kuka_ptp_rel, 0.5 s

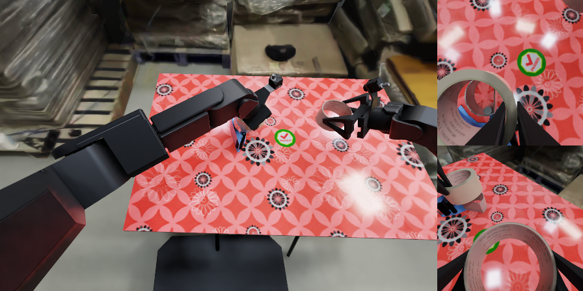R joints -15 54 24 -81 -48 38 19, 562 -323 141, 60 60 -53, 70 -71 0, 82. L joints 43 -7 -65 78 44 0 -57, 568 -114 114, 27 -52 -81, -86 -52 4, 14. Torso joints 47. Base. Camera 214 27 576, 49 -3 -87, -2 -100 2

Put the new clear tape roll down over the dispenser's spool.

R: GRIP(40.9)
L: PTP_REL {A1 0.06, A2 0.71, A3 0.02, A4 -2.89, A5 0.52, A6 -2.81, A7 2.65}
L: GRIP(0.0)
